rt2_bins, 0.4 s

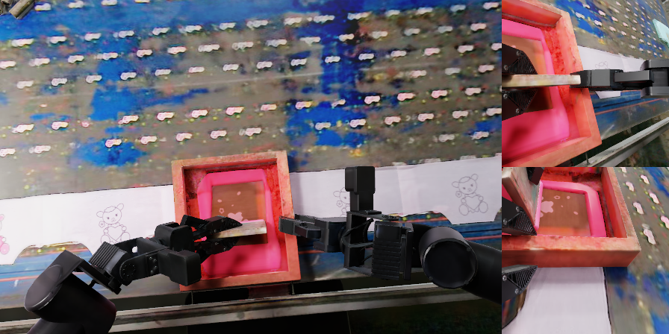R 280 -51 34, 27 52 -81, 0 -84 -54, 36. L 274 65 60, 18 -77 -61, -94 4 -33, 15. Camera 218 37 994, 19 -2 -98, -11 -99 0

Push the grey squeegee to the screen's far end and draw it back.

0 128 128 128 128 128 128 179 184 127 128 128 128 128 219
